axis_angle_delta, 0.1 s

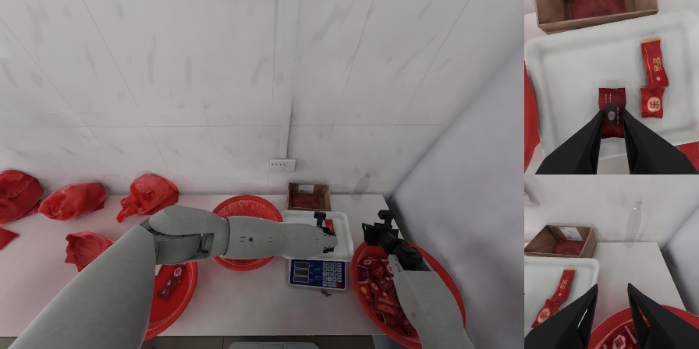R 528 -367 182, 82 0 -57, 0 -100 0, 45. L 499 -148 121, 41 -9 -91, -22 -98 0, 28. Base. Camera 159 61 912, 66 0 -75, 0 -100 0

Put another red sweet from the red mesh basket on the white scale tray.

right position: 0.0 0.0 0.0; gripper: 4.6
left position: -0.2 0.4 -1.2; rotation: 0.85 0.36 0.38 1.0; gripper: 2.2
base: 0.0 0.0 0.0
